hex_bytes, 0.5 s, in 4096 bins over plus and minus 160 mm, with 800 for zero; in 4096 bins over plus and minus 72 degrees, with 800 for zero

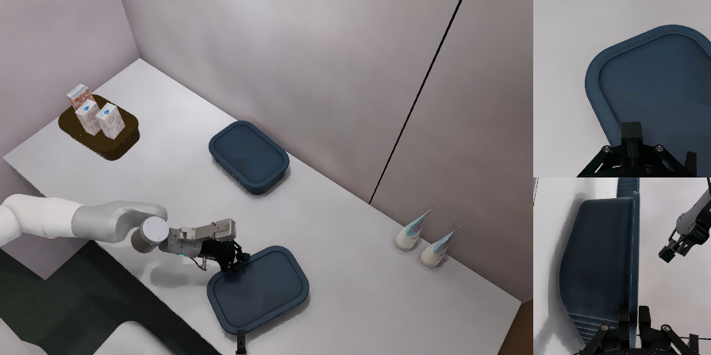R -58 1053 208, -8 7 99, 0 -100 7, 8. L -50 1003 387, 82 57 2, 3 0 -100, 0. Camera 1120, 0 85 53, 100 0 0

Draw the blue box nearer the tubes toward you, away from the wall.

7FB805801800800800FFF74E7E887B800800800FFF
